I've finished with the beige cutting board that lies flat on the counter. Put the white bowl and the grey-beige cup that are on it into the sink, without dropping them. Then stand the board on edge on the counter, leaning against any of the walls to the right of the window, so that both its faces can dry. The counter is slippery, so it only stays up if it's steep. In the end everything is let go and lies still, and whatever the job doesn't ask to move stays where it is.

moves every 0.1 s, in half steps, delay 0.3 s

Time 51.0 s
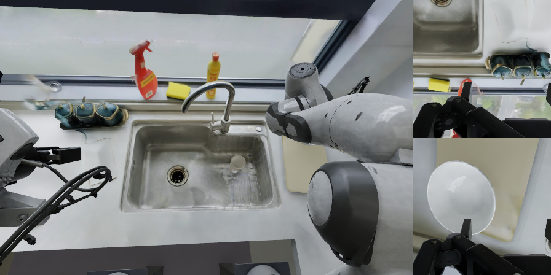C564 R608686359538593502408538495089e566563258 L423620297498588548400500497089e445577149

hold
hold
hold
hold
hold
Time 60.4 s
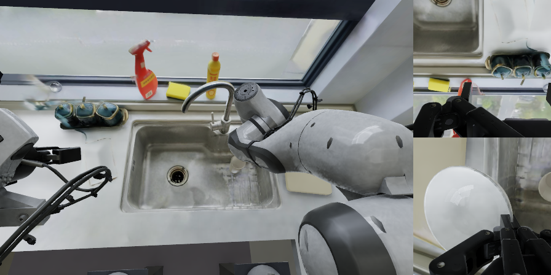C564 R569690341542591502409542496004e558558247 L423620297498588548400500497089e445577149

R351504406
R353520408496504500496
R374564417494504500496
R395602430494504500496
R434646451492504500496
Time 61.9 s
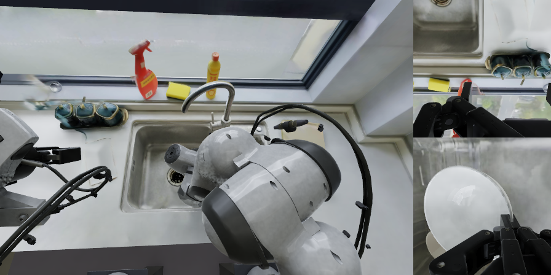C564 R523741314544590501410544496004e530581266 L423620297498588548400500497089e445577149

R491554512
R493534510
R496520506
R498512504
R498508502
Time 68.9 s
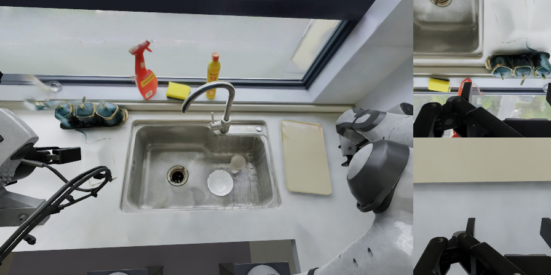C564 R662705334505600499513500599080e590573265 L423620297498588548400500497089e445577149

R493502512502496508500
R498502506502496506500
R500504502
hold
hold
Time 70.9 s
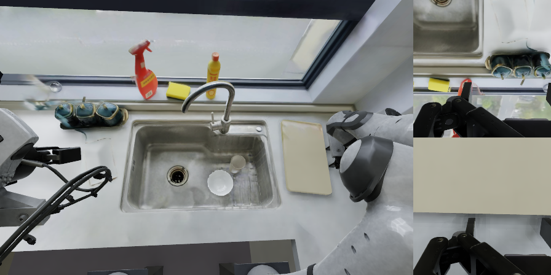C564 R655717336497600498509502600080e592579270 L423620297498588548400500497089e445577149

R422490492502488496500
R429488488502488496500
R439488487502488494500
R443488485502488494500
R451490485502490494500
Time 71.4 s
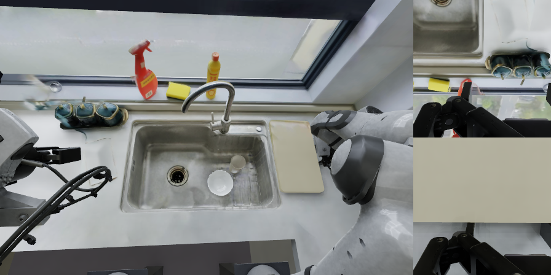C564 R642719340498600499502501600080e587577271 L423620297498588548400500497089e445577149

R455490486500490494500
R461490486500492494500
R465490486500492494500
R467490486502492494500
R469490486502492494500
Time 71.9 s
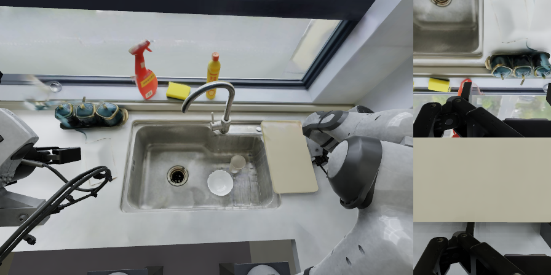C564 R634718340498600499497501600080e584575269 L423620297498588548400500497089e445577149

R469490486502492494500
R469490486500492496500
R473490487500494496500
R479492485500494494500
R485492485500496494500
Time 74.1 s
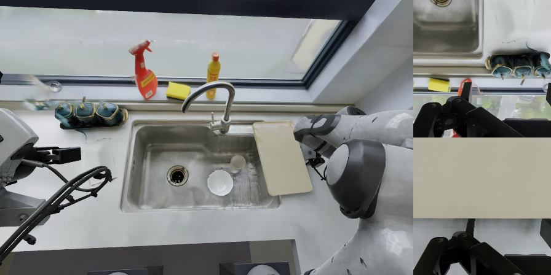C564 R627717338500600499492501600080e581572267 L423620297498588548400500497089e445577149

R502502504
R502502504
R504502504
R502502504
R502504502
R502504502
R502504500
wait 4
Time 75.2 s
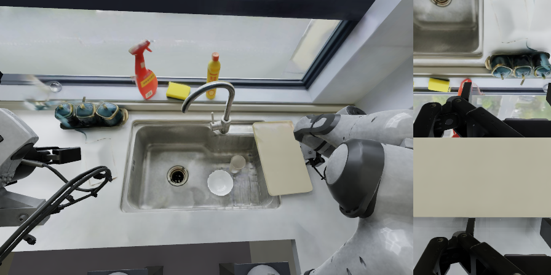C564 R627717338500600499491501600080e581572267 L423620297498588548400500497089e445577149

hold
R502464498500500502480
R506428496500500502480
R489414487496484500482
R463408476492468500492
R440422467488456497500
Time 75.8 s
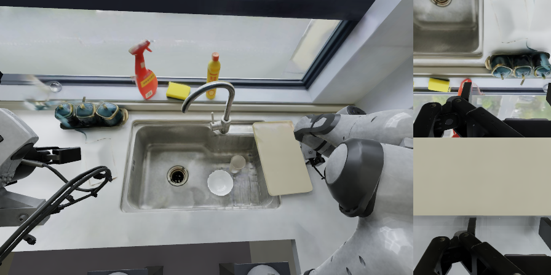C564 R629715339501600500492500600068e580571266 L423620297498588548400500497089e445577149

R426442458488448497500
R425456450486444499500
R429464446486442499500
R433464444486442499500
R433462446486440499500
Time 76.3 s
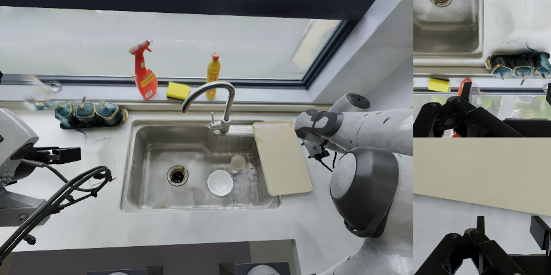C564 R624704339506600496472505596060e577566260 L423620297498588548400500497089e445577149

R431460448484440497500
R431460448484440497500
R426462452484442495500
R424464454484442493500
R422468456483444489500
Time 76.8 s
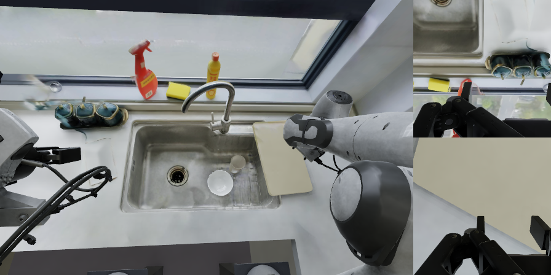C564 R612700334514599491440516578060e572561254 L423620297498588548400500497089e445577149

R422472458483446485500
R420476464483448479500
R422480466483452475500
R421484472484458469500
R423488476486462465500
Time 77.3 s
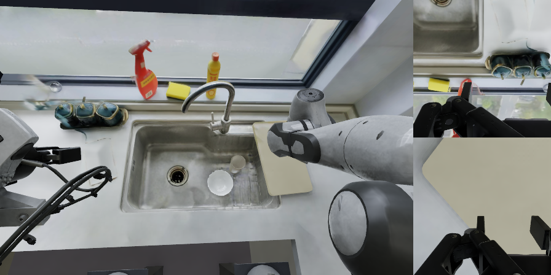C564 R599697331527596489420529552060e568558249 L423620297498588548400500497089e445577149

R427490480486464463500
R429494482486464461500
R433498486486464461500
R434500491486466459500
R436502497486466457500
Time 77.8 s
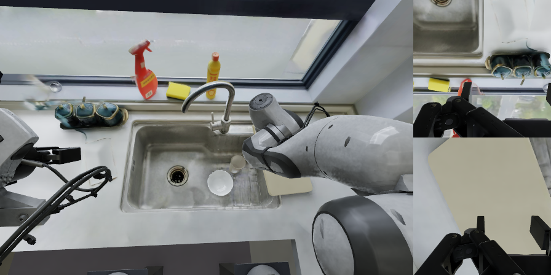C564 R586695330547588491417548529060e562558248 L423620297498588548400500497089e445577149

R436502503486466455500
R445512509488470453500
R453520514491474451500
R471534519493480448500
R485546521495486446500
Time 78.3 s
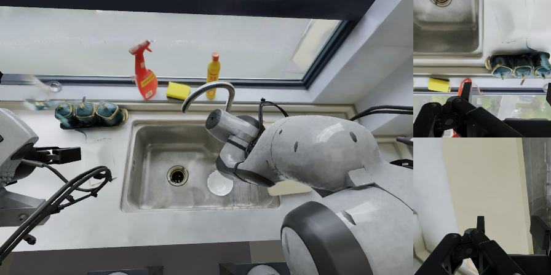C564 R573696329569572500428569507060e553561252 L423620297498588548400500497089e445577149

R495540518496492458500
R501540518498496464500
R507532518498498468500
R509524518500500470500
R507522514499500472500
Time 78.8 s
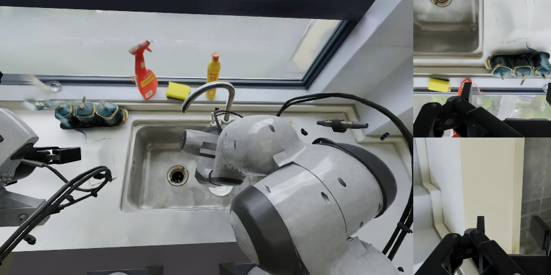C564 R568702331586550507450587498060e540572262 L423620297498588548400500497089e445577149

R503516510499500478500
R504512508499500480500
R504508506499500482500
R506508506499500482500
R506510504497500480500
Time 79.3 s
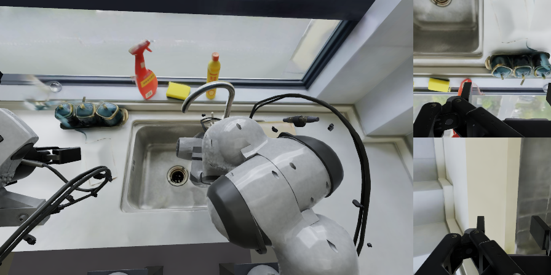C564 R568708334593537509463593498060e533582269 L423620297498588548400500497089e445577149

R506508502497500482500
R504504500497500486500
R502498500498502492500
R502492498498502494500
R502490498
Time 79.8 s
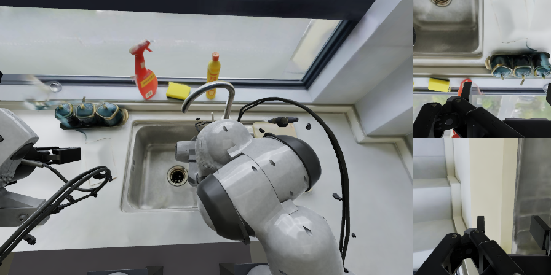C564 R569711335595528510472596498060e529588272 L423620297498588548400500497089e445577149

R502492496
R500496494
R500500494
R498500494
R498502496
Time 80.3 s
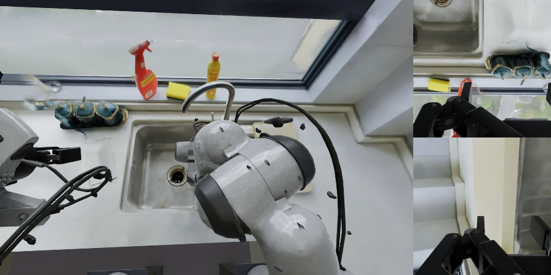C564 R569710336596526510474597499060e528590273 L423620297498588548400500497089e445577149

R498502496
hold
hold
hold
hold
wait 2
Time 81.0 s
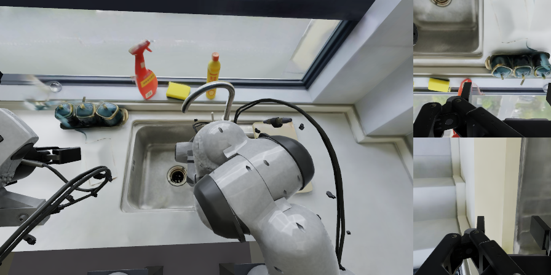C564 R569710336596525510475597498060e528590273 L423620297498588548400500497089e445577149

hold
hold
hold
hold
R520504503
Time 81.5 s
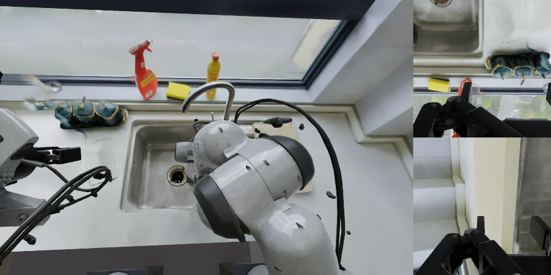C564 R569710335596525509475597498060e528590273 L423620297498588548400500497089e445577149

R540510504
R540510504
R548514505
R548518507
R548520509500494504500
R540520510500494504500
R536518508500492504500
R532518510502492504500
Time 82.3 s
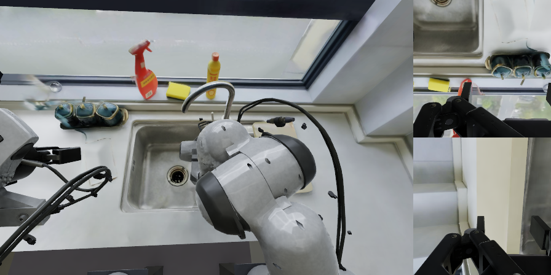C564 R575711335597524506476597498060e529591274 L423620297498588548400500497089e445577149

R530518510502492504500
R530518510502492504500
R532518510502494504500
R532518508502494506500
R526516507502494506500
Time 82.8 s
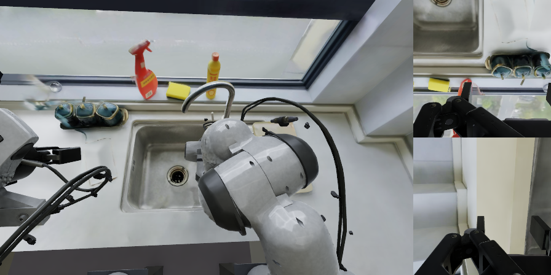C564 R580712335597523506477597497060e530591275 L423620297498588548400500497089e445577149

R520514507504492506500
R516512507504492504500
R512512507504492504500
R512512507504492504500
R512512507504494504500
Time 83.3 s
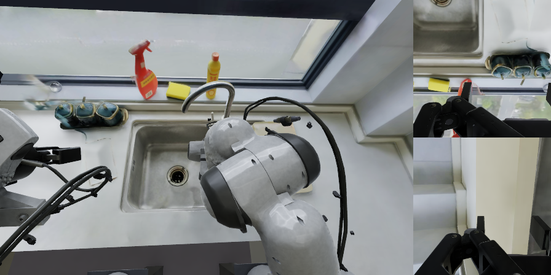C564 R582713336597524506477597497060e531592276 L423620297498588548400500497089e445577149

R512510503504496504500
R508506500
R504502500
hold
R498496500
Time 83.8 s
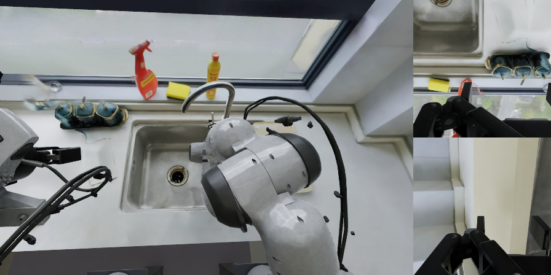C564 R584714336596525508475597497060e532592276 L423620297498588548400500497089e445577149

R498494500
R498494500
R498494500
R498496500
hold
hold
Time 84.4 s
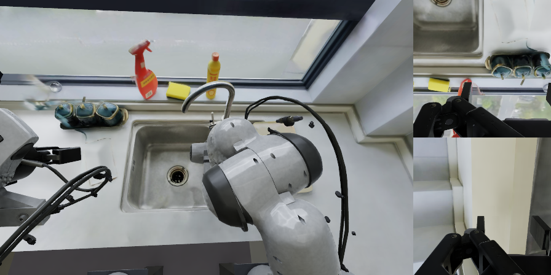C564 R584714337596525509475597498060e532591276 L423620297498588548400500497089e445577149

hold
hold
R498500498498500500460
R498500498498500500460
R498500500498500500460
R498500500500500500460
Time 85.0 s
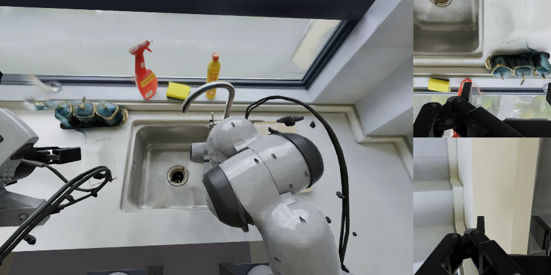C564 R584714336596525509475597498057e532591276 L423620297498588548400500497089e445577149

R498500500500500500462
R500496500500500498471
R500496500500500498471
R500496500500500498471
hold
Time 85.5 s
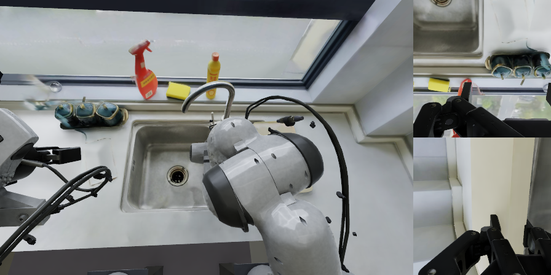C564 R584714336596526509474597498029e532591276 L423620297498588548400500497089e445577149

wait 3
R500472500
R500448500
R502424500
R504408498500500500473
R510402499498500502475
R516400499498498502477
R520408497498498502478
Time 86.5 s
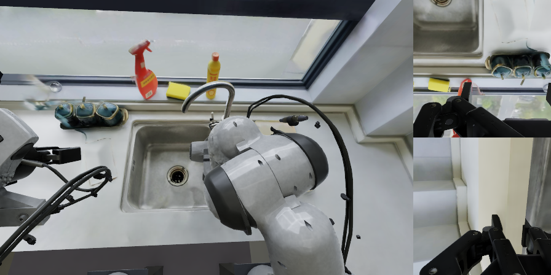C564 R584708337597525509475597498023e534587273 L423620297498588548400500497089e445577149

R528410497498498498478
R526428499500498498478
R522446503
R516462505
R514470507
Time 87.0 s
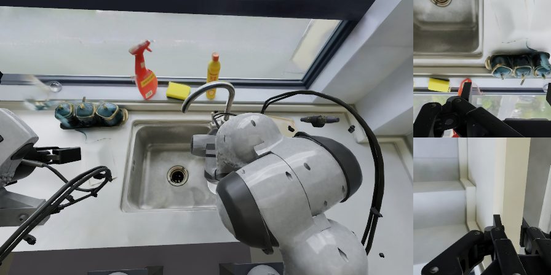C564 R585697336596527508473596498022e537578268 L423620297498588548400500497089e445577149

R513474511
R511474513
R509474511
R508480506
R504486502
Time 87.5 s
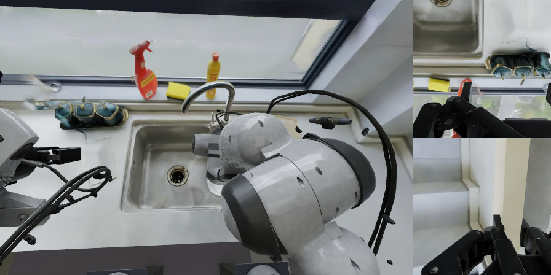C564 R586694335596527509473596498022e539575266 L423620297498588548400500497089e445577149

R500492498
R498498498
hold
hold
hold
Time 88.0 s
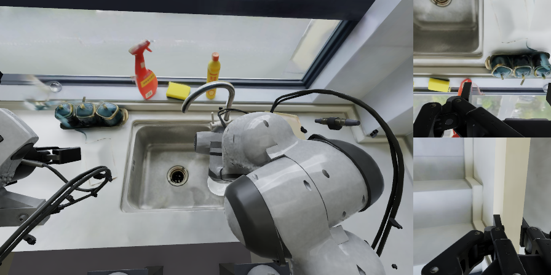C564 R587691337596527509473596498022e540574265 L423620297498588548400500497089e445577149

hold
hold
hold
hold
hold
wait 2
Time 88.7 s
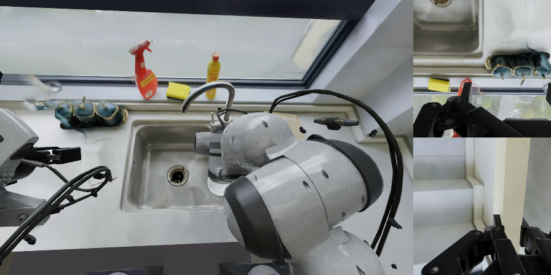C564 R587691336596526510474597497022e540574265 L423620297498588548400500497089e445577149

R516490503500506508490
R534476504501510518490
R556458505500516532490
R570446506500520546490
R578438502501524558490
R578436496503524562490
R572438496505524562490
R566444499509522561490
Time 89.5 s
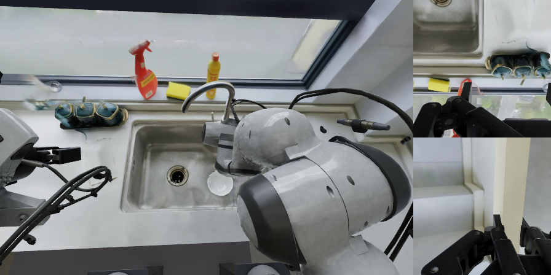C564 R595685338594534503466594500022e545570262 L423620297498588548400500497089e445577149

R558452509513524559490
R553458521515524557490
R550462535519526553490
R549462551521528549490
R551466563526530545490
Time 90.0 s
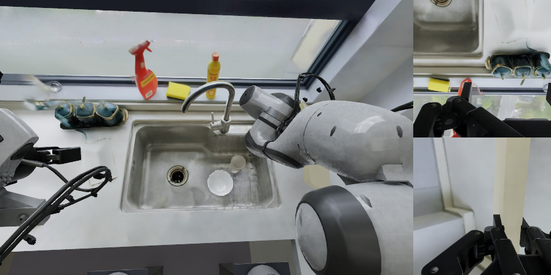C564 R613673336576564486437577512022e561560251 L423620297498588548400500497089e445577149

R550468571528532542490
R550472579528532538490
R554478587530534536490
R555482591530536534490
R559484593528538532490
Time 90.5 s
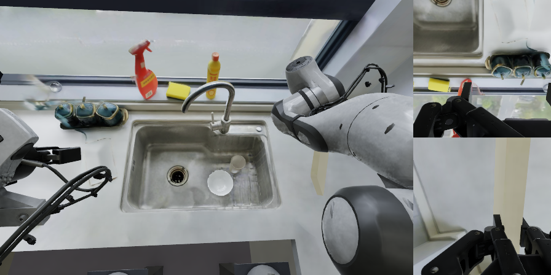C564 R622668339553582478425557534022e567559250 L423620297498588548400500497089e445577149

R561484593528538530490
R563482591527538527490
R561482593529540526490
R561484593529542524490
R561488595529544522490
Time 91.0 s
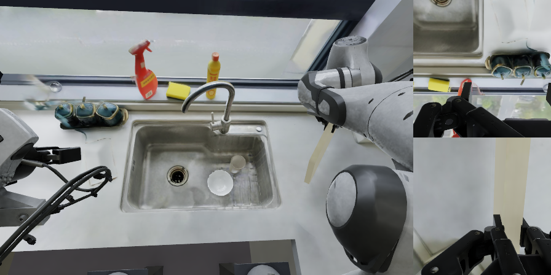C564 R631666347529593478427536558022e572562255 L423620297498588548400500497089e445577149

R561490595529546520490
R559496597529548516490
R557498597531552514490
R551504599532556510490
R549506599530558508490
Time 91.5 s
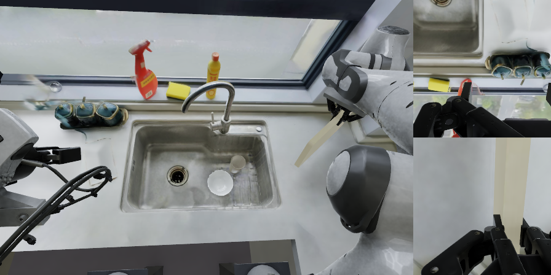C564 R638666355511598484441519578022e578568263 L423620297498588548400500497089e445577149

R547508599530558506490
R549510599532558504490
R549510597532558504490
R553510597532556502490
R553506591532550500490
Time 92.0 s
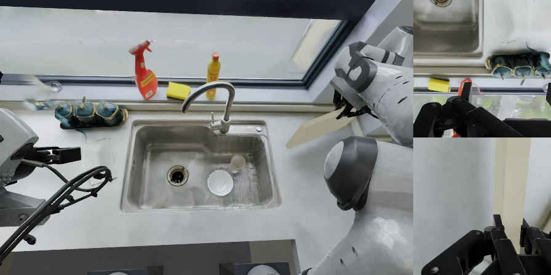C564 R643670365501600492466508594022e582575269 L423620297498588548400500497089e445577149

R552502585530544500490
R544494570526532499490
R539488560522524497490
R537482552520518497490
R535480550520516497490
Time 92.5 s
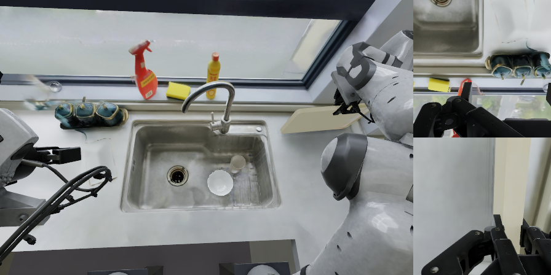C564 R646674372498600499488500599022e585579273 L423620297498588548400500497089e445577149

R534480548520514497490
R534482546520514497490
R532484540516510497490
R523490527512506497490
R511496517506504498490
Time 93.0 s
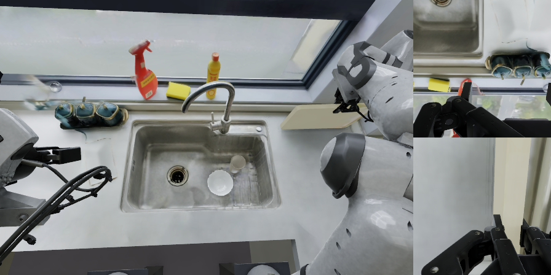C564 R647673375498600502492498600022e585581274 L423620297498588548400500497089e445577149

R499500510
R494502504
R494502502
hold
hold
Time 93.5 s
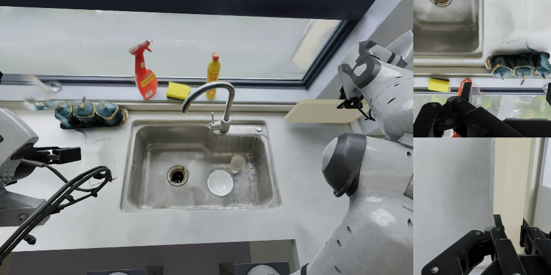C564 R651672379500600508497492600022e587582275 L423620297498588548400500497089e445577149

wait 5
R502500502
R506502506
R508502506
R509504511
R511508515
R509508513
R509510515
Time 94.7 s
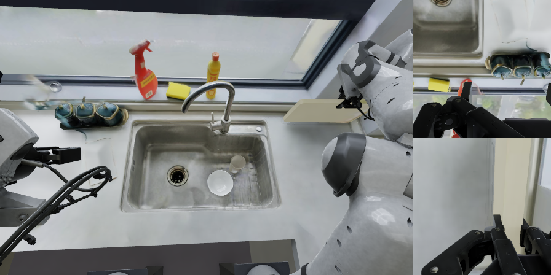C564 R651672379500600509497491600022e587582275 L423620297498588548400500497089e445577149

R509512515
R505512512
R504514508
R500516504
R498516502
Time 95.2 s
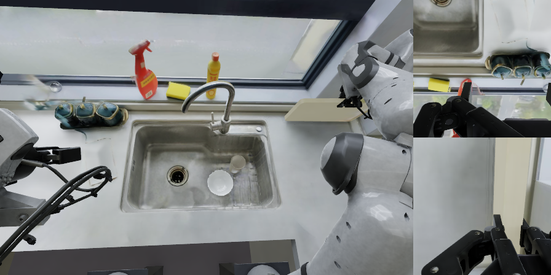C564 R653674382501600509497491600022e588585276 L423620297498588548400500497089e445577149

R498514502
R498514504
R500510504
R500508504
R500508502
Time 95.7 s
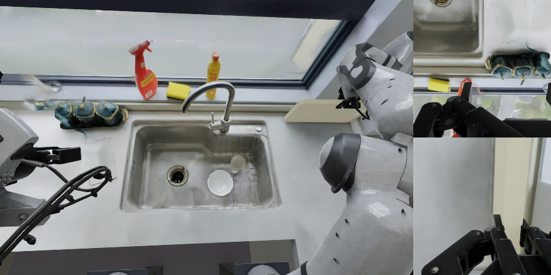C564 R653676382500600508497492600022e589586277 L423620297498588548400500497089e445577149

R500508502
R498508502
R498508502
R498508500
R498508498
R498504508506498502518
R497500516514498503518
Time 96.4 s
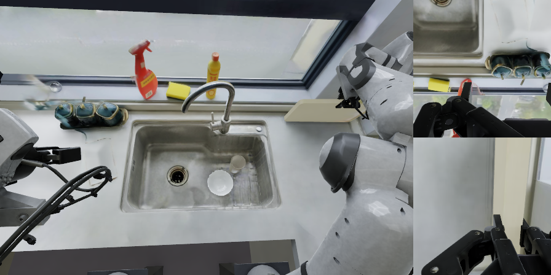C564 R653676382500600509497491600022e589587278 L423620297498588548400500497089e445577149

R499498526522498501519
R499496526524498501511
R495498520526498501500
R491500514528498501500
R489498509536498502500
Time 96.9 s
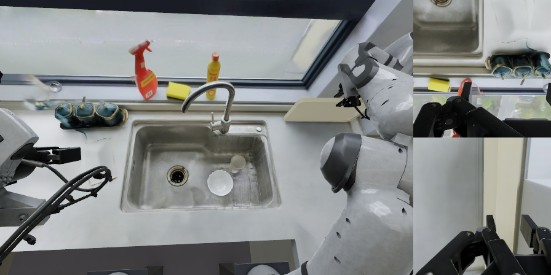C564 R654675387499599517497483599039e590587277 L423620297498588548400500497089e445577149

R486496505542498500500
R484494501546498500500
R480494495544498500500
R478494493540498500500
R478490497536500498500
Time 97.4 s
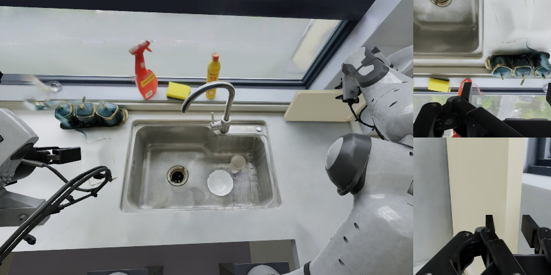C564 R656673397498590543497457590040e592584275 L423620297498588548400500497089e445577149

R478480495526500497500
R476470491518500497500
R477454483510500497500
R475442475504498496500
R475428441
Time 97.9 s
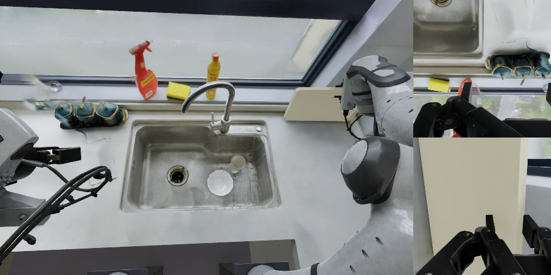C564 R656673398496580560499440580040e594581270 L423620297498588548400500497089e445577149

R475422409
R477420375
R476422347494498500500
R471454366492496500500
R467468374492496502500
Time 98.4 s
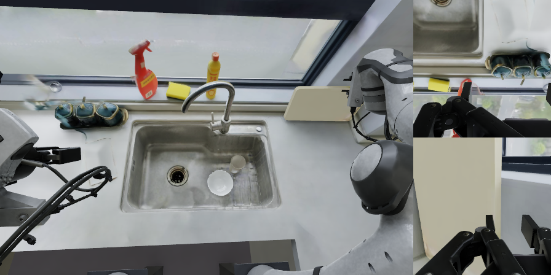C564 R657658394499576565498435576040e592573263 L423620297498588548400500497089e445577149

R464478384492496502500
R467496408492496502500
R470508428492494502500
R471518444492494502500
R472524456492496502500
